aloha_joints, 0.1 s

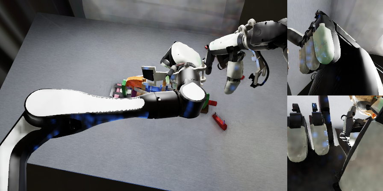R joints -6 -85 112 32 -52 -92, 505 -163 136, -60 39 -69, -79 -39 47, 89, tips 35 133 69, 38 18 82, 24 77 -1, 40 74 -13, 55 71 -26. L joints 14 -104 80 77 69 -8, 508 -29 104, 6 -1 -100, 100 -5 6, 3, tips 22 -85 79, 23 -59 83, 15 -74 14, 32 -73 3, 49 -72 -7. Camera 152 16 750, 40 6 -92, 14 -99 0
[0.237, -1.807, 1.394, 1.351, 1.207, -0.139, 0.03, 0.022, -0.085, 0.079, 0.023, -0.059, 0.083, 0.015, -0.074, 0.014, 0.032, -0.073, 0.003, 0.049, -0.072, -0.007, -0.101, -1.486, 1.949, 0.563, -0.916, -1.609, 0.93, 0.035, 0.133, 0.069, 0.038, 0.018, 0.082, 0.024, 0.077, -0.001, 0.040, 0.074, -0.013, 0.055, 0.071, -0.026]

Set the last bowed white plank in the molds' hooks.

[0.238, -1.805, 1.394, 1.344, 1.200, -0.139, 0.00, 0.022, -0.085, 0.079, 0.023, -0.059, 0.083, 0.015, -0.074, 0.013, 0.032, -0.073, 0.003, 0.049, -0.072, -0.007, -0.101, -1.486, 1.949, 0.563, -0.916, -1.609, 0.98, 0.035, 0.133, 0.069, 0.038, 0.019, 0.082, 0.024, 0.077, -0.001, 0.040, 0.074, -0.013, 0.055, 0.071, -0.026]
